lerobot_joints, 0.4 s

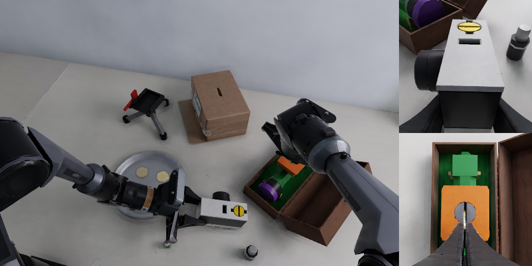R joints 18 104 -78 -24 57 66, 393 -199 149, 36 -21 -91, -50 -86 0, 1. L joints -34 113 -32 54 -52 -15, 234 -10 50, 18 -85 -49, -98 -21 0, 42. Camera 1 -67 688, 58 15 -80, 25 -97 0
{"right_j1.pos": 18.0, "right_j2.pos": 103.6, "right_j3.pos": -78.0, "right_j4.pos": -23.7, "right_j5.pos": 57.1, "right_j6.pos": 66.4, "right_grip.pos": 1, "left_j1.pos": -33.6, "left_j2.pos": 113.3, "left_j3.pos": -32.3, "left_j4.pos": 54.2, "left_j5.pos": -52.3, "left_j6.pos": -15.0, "left_grip.pos": 42}

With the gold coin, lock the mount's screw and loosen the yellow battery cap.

{"right_j1.pos": 20.3, "right_j2.pos": 95.1, "right_j3.pos": -72.0, "right_j4.pos": -11.9, "right_j5.pos": 58.8, "right_j6.pos": 49.1, "right_grip.pos": 0, "left_j1.pos": -33.6, "left_j2.pos": 113.3, "left_j3.pos": -32.3, "left_j4.pos": 54.2, "left_j5.pos": -52.3, "left_j6.pos": -15.0, "left_grip.pos": 0}
